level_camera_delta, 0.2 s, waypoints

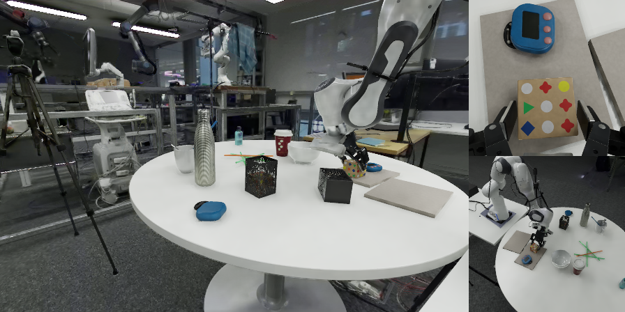R 447 256 801, 50 85 19, 38 -1 -93, 72. Camera 300, 0 26 97, 100 -1 0

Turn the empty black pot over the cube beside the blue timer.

R498490498500499500515
